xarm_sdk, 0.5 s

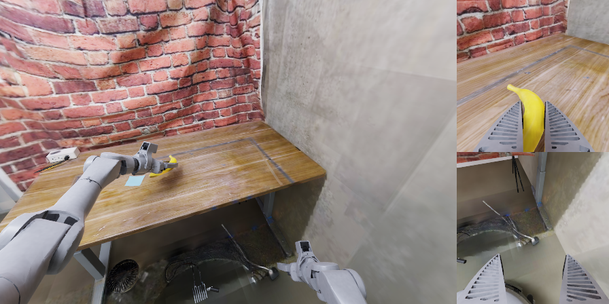R 439 -232 -212, 50 -1 -86, 1 -100 2, 119. L 799 335 73, 75 -32 -58, -38 -92 0, 43. Base. Camera 49 23 643, 83 2 -56, 1 -100 -3
right.set_servo_cartesian([438.8, -232.3, -211.6, 178.5, -30.3, 1.4])
right.set_gripper_position(842)
left.set_servo_cartesian([799.0, 334.7, 72.9, 179.7, -54.8, -22.3])
left.set_gripper_position(308)
base.move(0.0, 0.0, 0.0)

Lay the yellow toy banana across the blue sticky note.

right.set_servo_cartesian([438.9, -232.3, -211.8, 178.5, -30.2, 1.4])
right.set_gripper_position(847)
left.set_servo_cartesian([770.6, 505.7, 46.2, 179.9, -52.3, -0.4])
left.set_gripper_position(270)
base.move(0.0, -0.1, -0.2)
